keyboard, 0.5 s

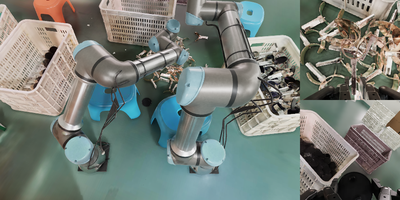R 186 521 952, -3 57 82, 78 -50 37, 65. L 106 911 841, -5 98 18, 97 1 26, 24. Camera 1017, 0 88 48, 100 0 0

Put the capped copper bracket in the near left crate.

R> x40 L> f8 w1 x3
